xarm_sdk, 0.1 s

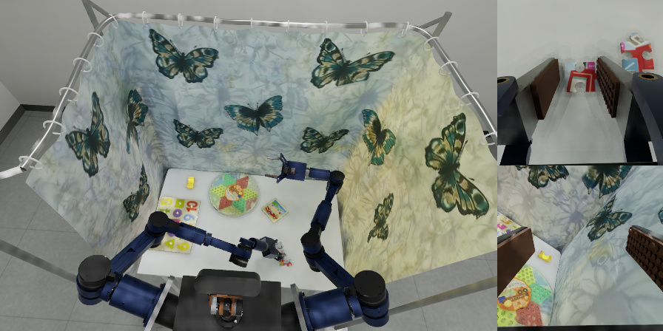R 586 -105 325, 11 99 -1, 75 -7 66, 75. L 291 -208 21, 18 -53 -83, -95 -31 -1, 34. Camera -146 -44 1390, 57 2 -82, 6 -100 2
right.set_servo_cartesian([586.0, -104.8, 325.1, 91.3, -48.7, 172.6])
right.set_gripper_position(844)
left.set_servo_cartesian([290.9, -208.1, 20.8, -179.6, -33.9, -72.0])
left.set_gripper_position(378)

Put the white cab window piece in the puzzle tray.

right.set_servo_cartesian([584.3, -102.4, 323.7, 91.3, -49.0, 172.8])
right.set_gripper_position(848)
left.set_servo_cartesian([291.0, -208.3, 20.8, -179.6, -33.9, -72.0])
left.set_gripper_position(316)
